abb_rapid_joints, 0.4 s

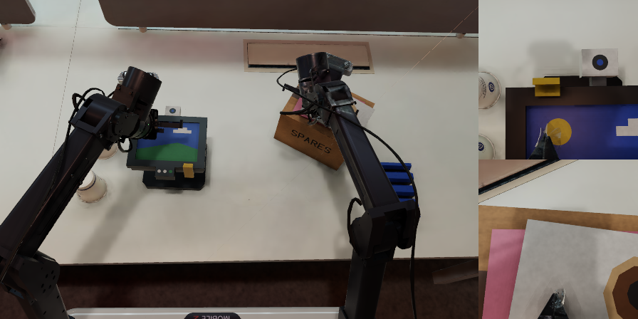R joints 13 121 117 -55 25 32, 524 -265 157, 52 -31 -80, -46 -89 4, 0. L joints -26 108 113 -68 -13 -20, 434 139 193, 47 -1 -88, -6 -100 -1, 0. Camera 8 -11 957, 41 -6 -91, -2 -100 6
T_ROB_R: MoveAbsJ [12.9,121.2,116.6,-55.1,24.8,31.9], vmax, fine, tool0;
T_ROB_R: g_MoveTo 0.0;
T_ROB_L: MoveAbsJ [-26.2,107.6,113.5,-67.7,-13.3,-19.6], vmax, fine, tool0;
T_ROB_L: g_MoveTo 0.0;

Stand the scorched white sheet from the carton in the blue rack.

T_ROB_R: MoveAbsJ [12.9,121.5,116.7,-55.5,24.5,32.1], vmax, fine, tool0;
T_ROB_L: MoveAbsJ [-26.2,107.3,114.2,-66.2,-13.7,-19.8], vmax, fine, tool0;
